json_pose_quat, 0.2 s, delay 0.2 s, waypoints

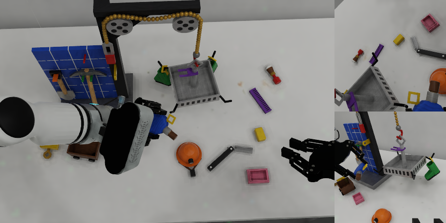R 296 -187 137, 56 68 -48, 65 -72 -25, 22. L 361 60 136, 28 -55 -79, -78 35 -52, 42. Camera 102 53 794, 39 -2 -92, -6 -100 0
{"right": {"position": [0.296, -0.187, 0.137], "rotation": [0.281, -0.822, -0.248, -0.428], "gripper": 0.022}, "left": {"position": [0.361, 0.060, 0.136], "rotation": [0.016, 0.470, -0.820, 0.326], "gripper": 0.042}}

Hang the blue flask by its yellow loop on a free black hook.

{"right": {"position": [0.305, -0.242, 0.141], "rotation": [0.177, -0.818, -0.352, -0.419]}, "left": {"position": [0.373, 0.068, 0.135], "rotation": [0.004, 0.526, -0.789, 0.317], "gripper": 0.030}}
